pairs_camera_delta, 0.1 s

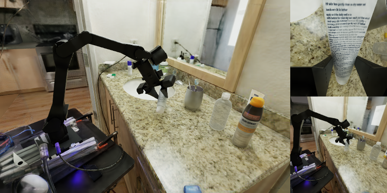R 80 2 676, 49 75 44, 79 -17 -59, 36. Camera 392, 2 -89 -46

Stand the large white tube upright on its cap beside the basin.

position x=+7 y=-4 z=-14 rotation rx=+12.0 ry=+9.3 rz=-2.6 grip=-36
